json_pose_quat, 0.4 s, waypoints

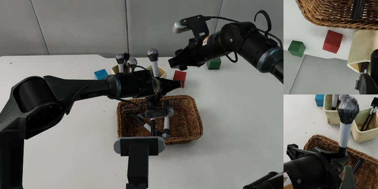R 332 -129 329, 51 41 -76, 51 -85 -12, 49. L 350 -72 191, 61 -27 -74, 10 96 -27, 17. Camera -240 -1 834, 66 -2 -75, -3 -100 0
{"right": {"position": [0.332, -0.129, 0.329], "rotation": [0.145, -0.909, -0.228, -0.317], "gripper": 0.049}, "left": {"position": [0.350, -0.072, 0.191], "rotation": [0.330, 0.004, 0.933, -0.143], "gripper": 0.017}}

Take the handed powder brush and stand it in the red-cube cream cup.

{"right": {"position": [0.380, -0.089, 0.313], "rotation": [0.150, -0.941, -0.204, -0.225], "gripper": 0.050}, "left": {"position": [0.359, -0.067, 0.198], "rotation": [0.367, 0.056, 0.918, -0.138], "gripper": 0.000}}
